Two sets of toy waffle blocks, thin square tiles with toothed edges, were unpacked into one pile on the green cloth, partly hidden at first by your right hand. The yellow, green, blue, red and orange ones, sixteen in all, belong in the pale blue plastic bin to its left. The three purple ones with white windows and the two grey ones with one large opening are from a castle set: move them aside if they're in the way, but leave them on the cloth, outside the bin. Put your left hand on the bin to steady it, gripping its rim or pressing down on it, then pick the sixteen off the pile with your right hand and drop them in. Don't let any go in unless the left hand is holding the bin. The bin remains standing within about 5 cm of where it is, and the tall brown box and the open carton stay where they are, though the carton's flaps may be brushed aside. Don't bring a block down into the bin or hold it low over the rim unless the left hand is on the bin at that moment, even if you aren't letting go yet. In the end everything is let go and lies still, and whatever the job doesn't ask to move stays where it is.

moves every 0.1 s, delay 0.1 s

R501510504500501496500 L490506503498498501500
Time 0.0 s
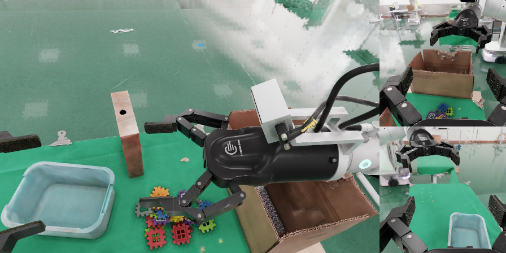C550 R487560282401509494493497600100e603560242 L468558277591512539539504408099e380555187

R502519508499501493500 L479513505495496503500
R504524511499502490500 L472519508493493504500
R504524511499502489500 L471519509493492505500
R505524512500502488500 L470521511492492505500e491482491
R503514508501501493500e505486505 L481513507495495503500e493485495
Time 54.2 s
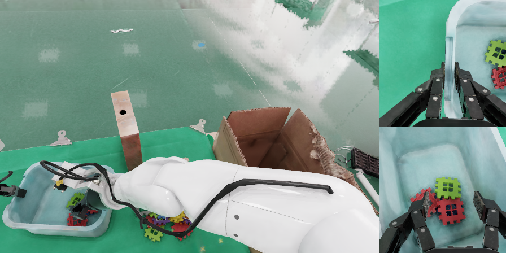C550 R434661311439576524530494595064e545562267 L397659311507595532600493498013e399547229

hold
R508491497498502499518
R515482494497505498518
R528469496496509495512
R538462496495512493500
R538463500494511493500
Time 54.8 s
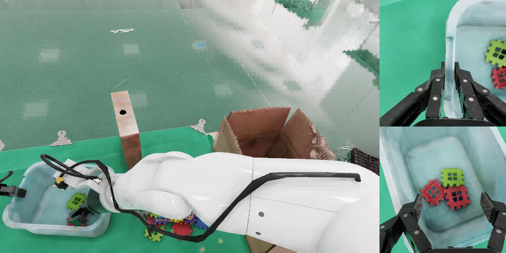C550 R441653306445580523540501592081e549557270 L397659311507595532600493498013e399547229

R538471502492510492500
R537480502491511493500
R535484503492512494500
R531491504494510495500
R529500508497510496500
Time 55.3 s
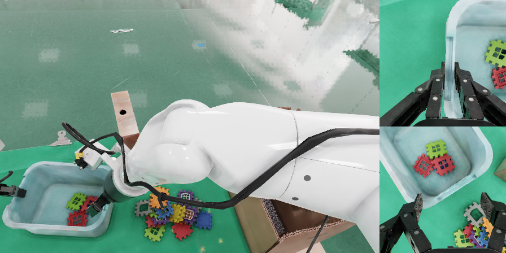C550 R459643306459589520557508582081e553545275 L397659311507595532600493498013e399547229

R532510511497512496500
R533514511497511496500
R531518511496511495500
R530522511495511495500
R528523509494510495500e494509498
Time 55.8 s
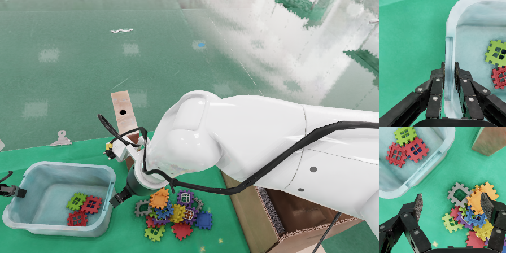C550 R475650312471593521574508567081e554545275 L397659311507595532600493498013e399547229

R516514504496506497500
R514513503496505498500
R516515505496506498500
R519515506497507497500
R513512503497505498500
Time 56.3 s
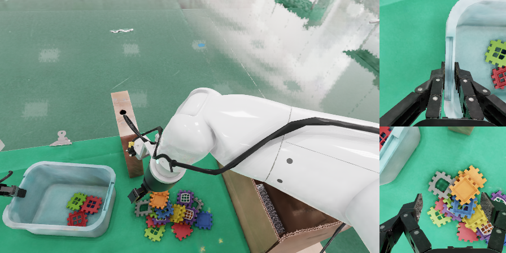C550 R485657315478596518581508558081e553547274 L397659311507595532600493498013e399547229

R511510502497503499500
R510508502
R507505502
R508504502500502500500
R507504503
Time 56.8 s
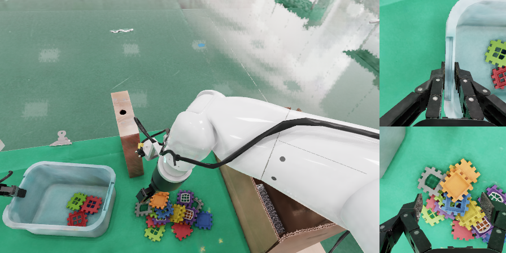C550 R490662316480597515583509555081e553549273 L397659311507595532600493498013e399547229

R507504503
R508504503
R508504503
R505502502
R503500502
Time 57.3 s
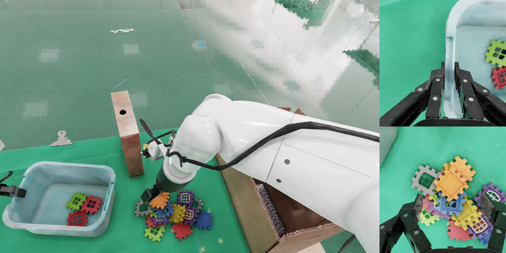C550 R492664317480597516584509554081e555550273 L397659311507595532600493498013e399547229

R501499502
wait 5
R501503501500497501495
R500507502500494502495
R500512500500491504500
R499514499501487506500
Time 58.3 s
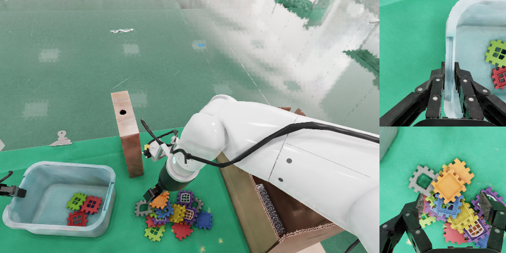C550 R492666318476596515577510563077e557552272 L397659311507595532600493498013e399547229

R501515500501486508500
R501515500501485508500
R500515500500486507500
R497515499500488507500
R493514498499492506500
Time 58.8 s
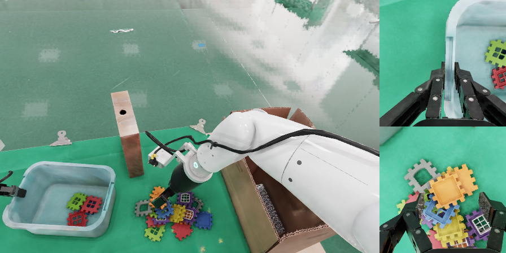C550 R493672319461592508553515583077e559557269 L397659311507595532600493498013e399547229

R491514497499495505500
R489511496499497503500
R490510495
R492506496
R493504497
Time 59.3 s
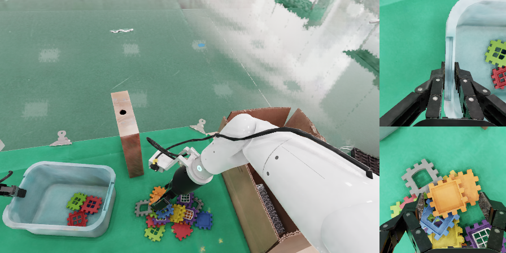C550 R490678318457590506548518586077e552560269 L397659311507595532600493498013e399547229

R496502498500500500464
R496501498500500500464
R500501499500500500475
R502502499499500500488
R502502499499500500488
